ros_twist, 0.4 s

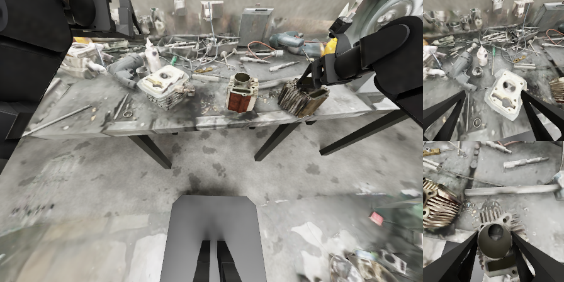R 565 -271 105, 54 15 -83, 26 -97 -1, 56. L 592 260 209, 76 -7 -65, -9 -100 1, 99. Base. Camera 215 24 333, 50 1 -87, 2 -100 1

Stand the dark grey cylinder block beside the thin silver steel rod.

right_twist: {linear: {x: 0.014, y: 0.021, z: 0.067}, angular: {x: 0.03, y: -0.05, z: 0.04}}
right_gripper: {position: 0.016}
left_twist: {linear: {x: 0.000, y: 0.000, z: 0.000}, angular: {x: 0.00, y: 0.00, z: 0.00}}
left_gripper: {position: 0.099}
cmd_vel: {linear: {x: 0.000, y: 0.000}, angular: {z: 0.000}}
